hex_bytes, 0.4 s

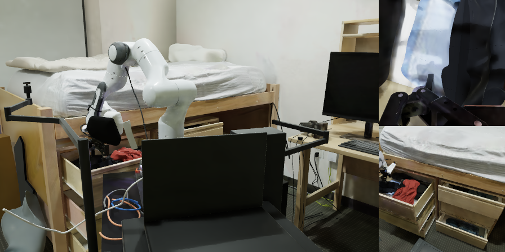R -529 609 1687, -10 99 6, 83 11 -54, 88. Camera 133, 0 24 97, 100 0 0

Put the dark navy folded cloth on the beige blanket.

8368489A18057FB806001
